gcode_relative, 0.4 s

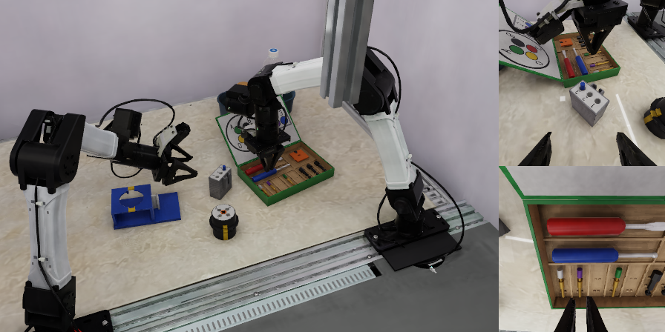R 273 -157 68, -7 -2 -100, 20 -98 0, 12. L 315 38 100, -9 -89 -45, -100 9 1, 60. Camera -643 245 909, 72 -27 -64, -36 -93 -1

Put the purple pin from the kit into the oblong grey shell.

T1 G91 G1 X-2.3 Y-0.1 Z-20.9 A0.8 B0.0 C-0.2 S11.9
T2 G91 G1 X0.0 Y0.0 Z0.0 A0.0 B0.0 C0.0 S59.7
